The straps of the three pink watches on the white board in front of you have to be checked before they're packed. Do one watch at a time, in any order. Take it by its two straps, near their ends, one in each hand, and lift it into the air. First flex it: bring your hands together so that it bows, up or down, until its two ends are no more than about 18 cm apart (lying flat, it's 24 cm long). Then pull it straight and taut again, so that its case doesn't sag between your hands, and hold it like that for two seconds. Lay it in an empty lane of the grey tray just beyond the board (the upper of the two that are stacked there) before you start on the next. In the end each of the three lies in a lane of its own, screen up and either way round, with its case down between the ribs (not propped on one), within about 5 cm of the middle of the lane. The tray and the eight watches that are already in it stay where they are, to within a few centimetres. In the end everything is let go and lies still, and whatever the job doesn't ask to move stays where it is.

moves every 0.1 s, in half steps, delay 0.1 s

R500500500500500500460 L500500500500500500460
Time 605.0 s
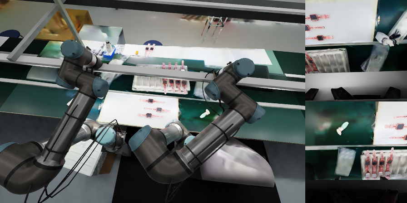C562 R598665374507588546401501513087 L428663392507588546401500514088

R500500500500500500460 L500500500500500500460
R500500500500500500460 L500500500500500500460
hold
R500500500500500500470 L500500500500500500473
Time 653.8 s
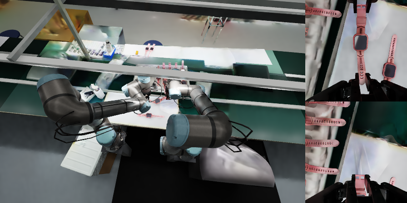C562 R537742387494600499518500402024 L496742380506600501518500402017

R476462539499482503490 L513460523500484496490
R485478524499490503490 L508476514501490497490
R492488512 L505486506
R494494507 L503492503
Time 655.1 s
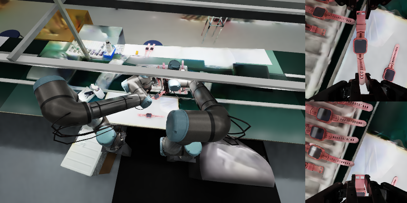C562 R534733396493600498530500405024 L497733384507600502530500405017

R522426602504466489490 L461426520496466511490
R518432593504470489490 L465434516496470511490
R515442581503474492490 L471442513497474508490
R511458559504482494490 L479458507498482505490
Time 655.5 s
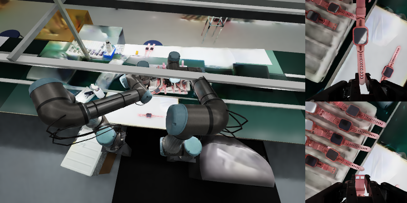C562 R537725407498600499543500410024 L492725386502600501543500410018

R508470542502486495490 L486472504497488503490
R507482525501492497490 L492484501499492503490
R504490514 L496492502
R503496507 L497496499
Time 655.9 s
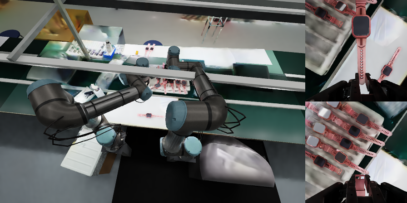C562 R537721413500600500548500412024 L491721387501600500548500412017

R504498505 L497500499
R503500503 L497502499
R505500502 L497502499
R504500500 L497504499
R504500500 L497504499
R504500500 L497504499
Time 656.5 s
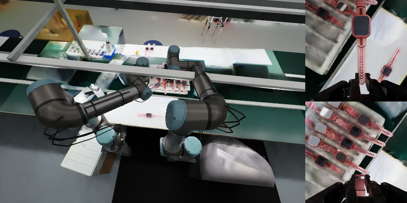C562 R537721414499600500549500413024 L491720387501600500549500413017

R504500500 L497504497
R504500500 L497504497
R504500500 L497504497
R504500500 L497504497
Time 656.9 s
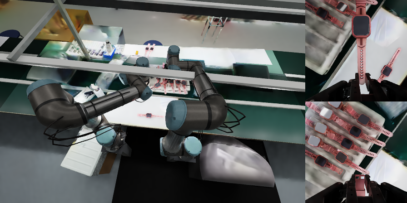C562 R537721414499600500549500413024 L491720387501600500549500413017

R504500500 L497504499
R504500500 L497504499
R504500500 L497504499
R504500500 L497504497
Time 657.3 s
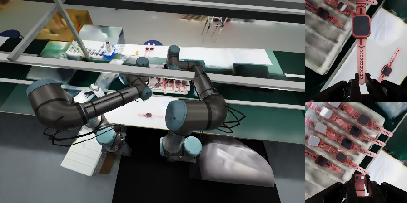C562 R537721414499600500549500413024 L491720387501600500549500413017

R504500500 L497504497
R504500500 L497504497
R504500500 L497504499
R504500500 L497504499
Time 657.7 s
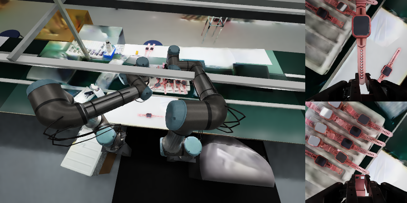C562 R537721414499600500549500413024 L491720387501600500549500413017

R504500500 L497504499
R504500500 L497504499
R504500500 L497504497
R504500500 L497504497
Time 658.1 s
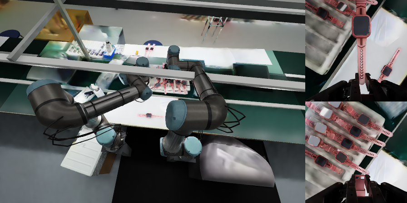C562 R537721414499600500549500413024 L491720387501600500549500413017

R504500500 L497504497
R504500500 L497504499
R504500500 L497504499
R504500500 L497504499
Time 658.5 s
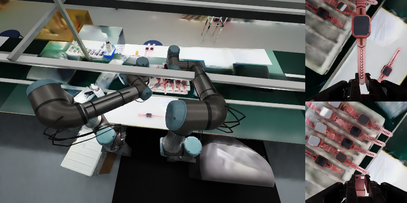C562 R537721414499600500549500413024 L491720387501600500549500413017

R504500500 L497504499
R504500500 L497504499
R501502513501496497490 L499506503500496500490
R497504523501492497490 L501508508501492497490
R491508535503488497490 L502512514502488495490
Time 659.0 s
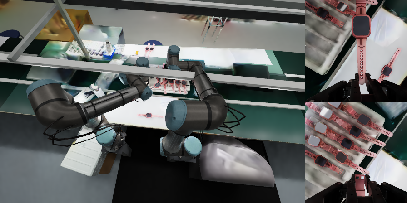C562 R537721414500600500549500413024 L491720388501600501549500413017

R490508537503486497490 L503512516502486495490
R488510541503484497490 L504514518504484494490
R486510542503484497490 L506514519504482494490
R485510544503482497490 L506514519504482494490
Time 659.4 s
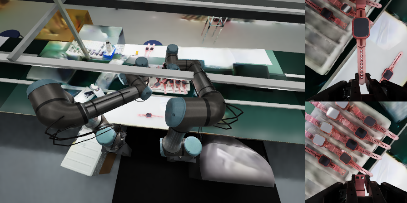C562 R536721418501600501554500416024 L491721389503600502554500416017

R486510542501482497490 L506514519504482494490
R486510542501482497490 L506514519504482494490
R487510543501482497490 L506516519506482493490
R485512544503482497490 L506516519506482493490
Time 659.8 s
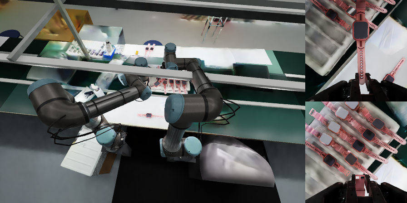C562 R534722423502600502560500420024 L492722392506600504560500420017

R486510542503484497490 L506514519506484493490
R487512543503484497490 L505514520506484493490
R487510543503484497490 L505514520506484493490
R486512546503482497490 L505516520506482493490
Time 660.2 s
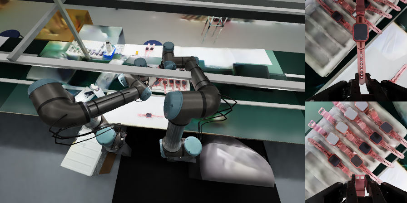C562 R532724428503600503566500425024 L493723394509599507566500425017

R487510543503482497490 L506516517505482496490
R487510543503482497490 L506516519505482496490
R487510543503482497490 L506516519506482495490
R485512544503482497490 L507516521506482495490
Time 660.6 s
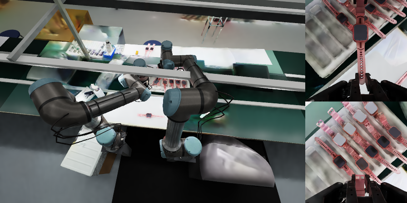C562 R530725433503600504571500429024 L494724396510599510570500429017

R486512542503484497490 L506514519506484495490
R484512542503484497490 L507514521506484495490
R484512542504482498490 L507514521506482495490
R483512545504482498490 L507516521506482495490
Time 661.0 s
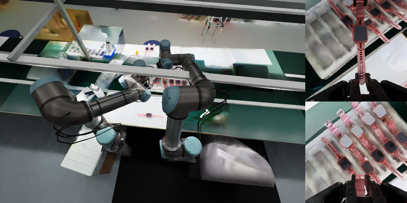C562 R528726438504600505576500435024 L495726399512598514576500435017

R484512542502482499490 L507516521506482495490
R484512542504482498490 L507516521506482495490
R484512542503482497490 L507516521506482495490
R482512543503482497490 L508516523506482495490
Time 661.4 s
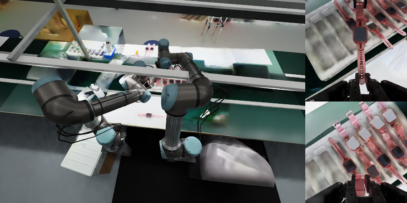C562 R526727444504600507581500441024 L496727402513598518581500441017

R483512541503484497490 L507516521506482495490
R483512541503482497490 L508516523507482497490
R483512541504482498490 L508516523507482497490
R484512542504482498490 L509518525507482497490
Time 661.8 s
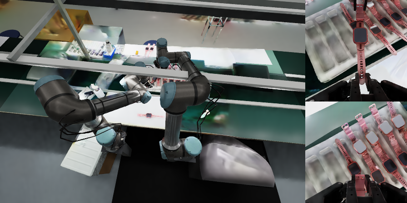C562 R524729449505600508585500447024 L497728405514597522585499447017

R483512541504482498490 L508516523507484497490
R483514541504482498490 L509518525507482497490
R481514541504482498490 L511518524509482496490
R482514543504482498490 L512518526509482496490
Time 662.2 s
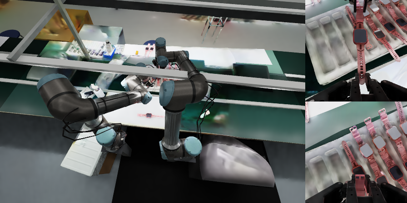C562 R522730453505599510589500454024 L498730408514596526589500454017

R483514541504482498490 L511516524509482496490
R481514541504482498490 L511518524507482497490
R481514541504482498490 L512518526507482497490
R480516542504480498490 L510518526507482497490
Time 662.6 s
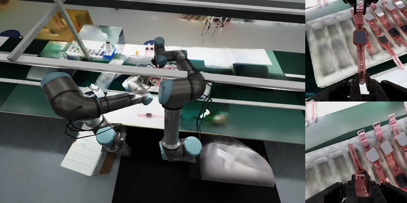C562 R519732458505599512592500461024 L499731411514594530592499461017

R481514540504482498490 L510518526508482499490
R481516540502482499490 L510518526508482499490
R481516540502482499490 L511518528508482499490
R481516540502480499490 L512518527508480499490
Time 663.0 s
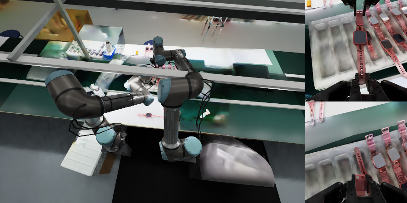C562 R517733463504599513595501468024 L500733414512593534595500468017

R482516537502482499490 L512518527508482499490
R480516538501482497490 L513518529505482498490
R480518538501482497490 L513518529504480498490
R479518540502480499490 L512520532502480499490
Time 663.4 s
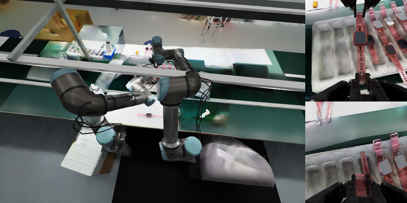C562 R514735468503599514597500475024 L502735418510592538597500475017

R482518537500482500490 L513518529500482500490
R480518538500482500490 L514520531500482500490
R479520536500482500490 L512520532500482500490
R479520536500480500490 L512522532498482501490
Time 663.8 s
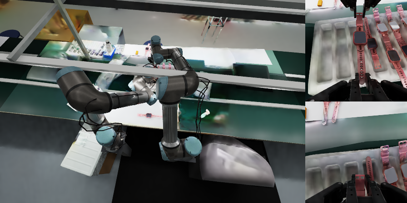C562 R512737472502599515599500483024 L503737421507592539599499483017

R478520534500482500490 L511522530498482501490
R483516525500486500490 L508518523498486501490
R486518522500488500490 L507520521500488500490
R488520517500490500490 L506520519500490500490
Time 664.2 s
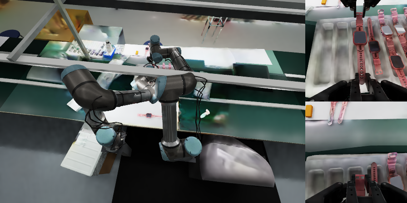C562 R510739477501599515600500490024 L504739425505592539600499490017

R489522514500490500490 L506522519500490500490
R491522513499490498490 L506522519500490500490
R491520513500490500490 L506522519500490500490
R492520512500492500490 L506520517501492502490
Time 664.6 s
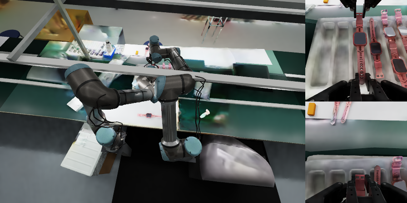C562 R508741478501599515600500494024 L505741427503592540600499494017

R493516510500494500490 L504518514501494502490
R496516506 L502518510
R497516503 L501518506
R499516503 L502518504
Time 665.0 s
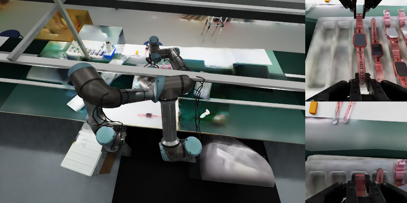C562 R507743479500599515600500497024 L506743429501592540600500497017

R500516500 L501518502
R500516500 L501518502
R501516497 L500516500
R501518497 L500516500
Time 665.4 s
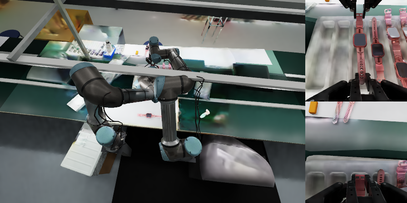C562 R507744480500599515600500498024 L506745429501592540600500498017

R501516497 L500514500
R501516497 L499514498
R501514497 L499514498
R501514497 L499514498
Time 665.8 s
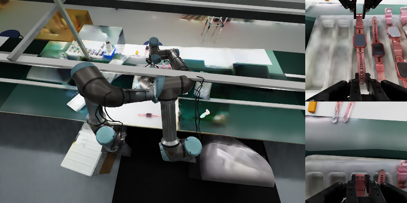C562 R507746480500599515600500498024 L506746429501592540600500498017

R501514497 L499514498
R501514497 L499514498
R501514497 L499514498
R501514497 L499514498
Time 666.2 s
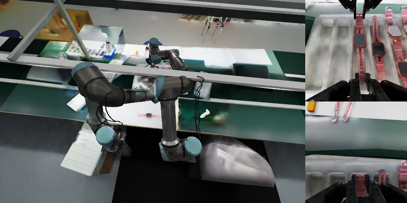C562 R507747480500599515600500498024 L506747429501592540600500498017

R501514497 L499514498
R501514497 L500514500
R501512497 L500512500
R501510497 L500510500
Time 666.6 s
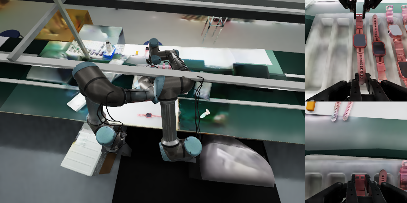C562 R507748480500599515600500498024 L506748430501592540600500498018

R501508497 L499508498
R501508497 L499506498
R501506497 L499506498
R501504497 L499504498
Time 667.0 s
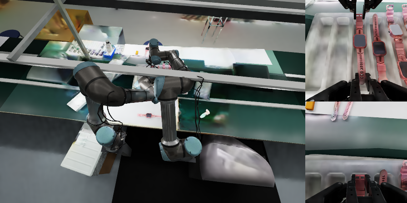C562 R507749480500599515600500498024 L506749430501592540600500498017

hold
hold
hold
hold
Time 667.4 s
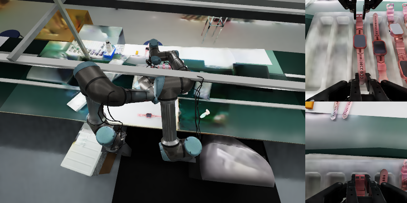C562 R507749479500599515600500498024 L506749429501592540600500498017

hold
R501498502500500500522 L500498500500500500529
R501498502500500500521 L500498500500500500529
R500496500500500500521 L500496500500500500529
R500494500500500500521 L500496500500500500529
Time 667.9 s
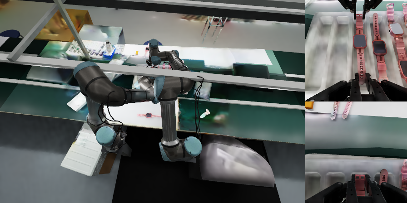C562 R507749479500599515600500498025 L506749429501592540600500497022

R499488503500500500519 L501488502500500500519
R499480503 L501480502499500498505
R502450495500502500500 L497458493500504500500
R506420489500504500500 L494438483498508501500
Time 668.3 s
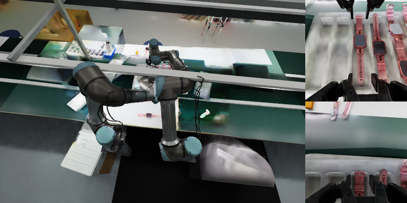C562 R507748479500599515600500498045 L506748429501592540600500497046

R515388469500512500500 L482418455495520504500
R525366454501518502500 L472402429494532507500
R537356431499528503500 L464394406491542509500
R546354413497534503500 L455392391490550511500
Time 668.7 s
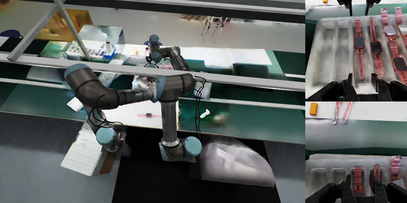C562 R508737476501599515600500494045 L504739425502592538600501490046

R550366403497538503500 L454398389490550511500
R551376400497540503500 L456406393491550509500
R545402414497534503500 L465426413493540508500
R537426431498528501500 L473442431494532505500
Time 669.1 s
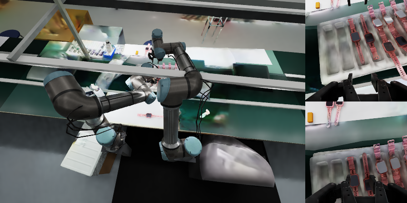C562 R514720466501599514598501479045 L499726412506594534595505470046

R525452454498518501500 L482464455495520504500
R515472471500512500500 L489478472497512503500
R509486485500506500500 L495490485498506501500
R505492491 L497496493
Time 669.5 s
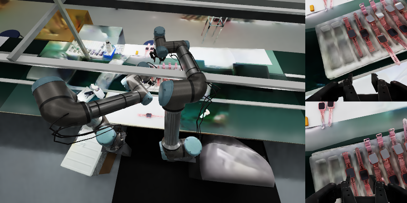C562 R517713459502599513595502470045 L496721406507595531592506461046

R503496497
R503498497
hold
L499506494501504502500
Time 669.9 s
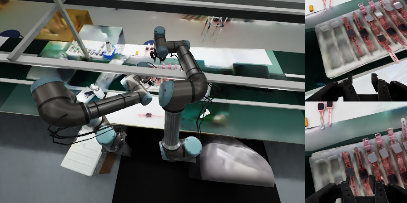C562 R517712459502599513595502469045 L496720405508595531591506460046

L498518481498514505500
L494538459495528509500
L491560432491546513500
L483582404487562519500
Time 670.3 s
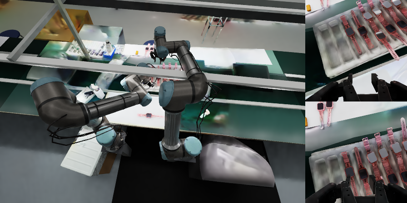C562 R518712458502599513595502469045 L496722403507595530589507455046

L474600380484578523500
L465614360482592523500
L453624348480602524500
L443628339478608523500
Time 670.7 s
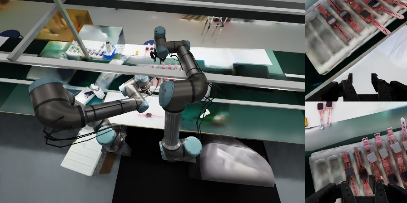C562 R518712458502599513595502469045 L493734390506598521571511430046

L434626339477608521500
L428620346478606519500
L427608358479598516500
L430594374480588514500
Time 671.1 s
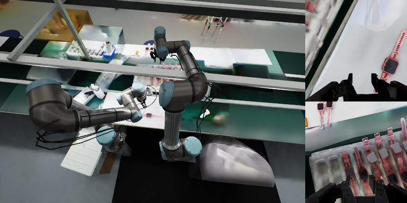C562 R518712458502599513595502469045 L487747373504599511537508408046

L438576396483572512500
L453556425488554508500
L470536452494534505500
L481520473496520502500
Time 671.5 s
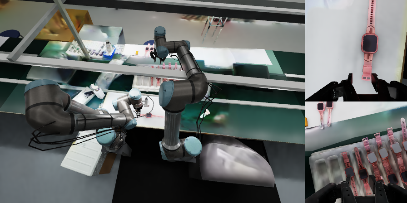C562 R518712458502599513595502469045 L478759357501600501501501400046

L492510486498510501500
L498504495
L499502498
hold
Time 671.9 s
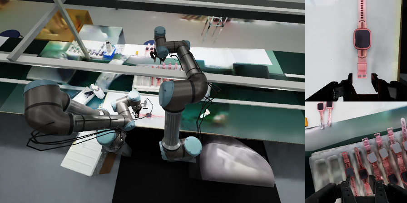C562 R518712458502599513595502469045 L476760355500600500495500400046

R500502496500502500500
R502508484498508501500
R503516463499516503500
R507526438497528503500
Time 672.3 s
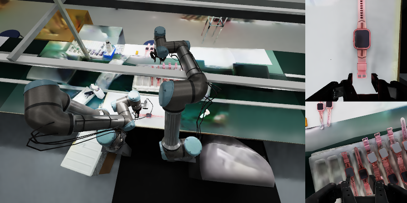C562 R518713458502599513595502468045 L476760355500600500494500400046

R510536410498538505500
R514548382496550506500
R517560354495560509500
R519572329495568509500
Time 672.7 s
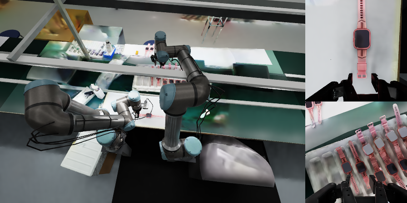C562 R519717449502599511589503455045 L476761355500600500494500400046

R524584305495576509500
R525594284493582508500
R528602266493584508500
R522580316494566505500
